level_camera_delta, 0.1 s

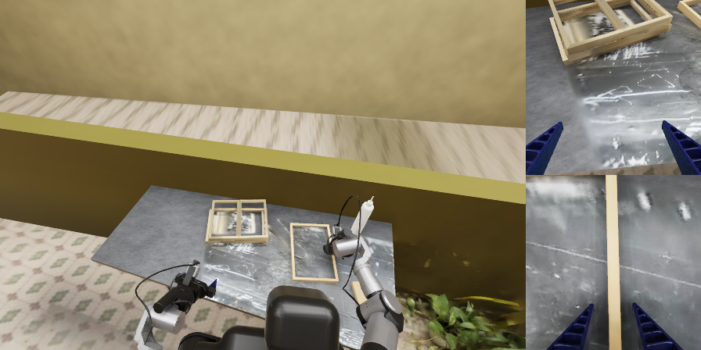R 392 1222 673, 1 88 47, 100 1 -3, 41. L -212 1091 479, 29 56 77, 93 1 -36, 103. Camera 1245, 2 71 70, 100 -3 0

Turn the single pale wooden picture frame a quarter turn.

R500503502500500500459
